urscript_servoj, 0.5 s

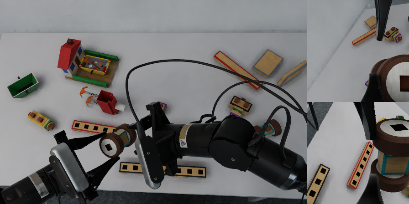R joints 58 78 -72 21 39 -73, 168 62 298, 21 76 -61, 79 24 57, 50. L joints -49 29 -32 -4 27 33, 148 124 296, 59 -73 -34, -78 -42 -46, 51. Camera 1 -6 849, 41 6 -91, 1 -100 -6
servoj([1.0141, 1.3563, -1.2493, 0.3657, 0.6873, -1.2668]) # right
rq_move(127) # right
servoj([-0.8487, 0.5073, -0.5667, -0.0632, 0.4699, 0.5702]) # left
rq_move(125) # left

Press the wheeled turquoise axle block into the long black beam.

servoj([1.0417, 1.4132, -1.2727, 0.3607, 0.6616, -1.2657]) # right
rq_move(130) # right
servoj([-0.8487, 0.5081, -0.5663, -0.0628, 0.4695, 0.5689]) # left
rq_move(232) # left
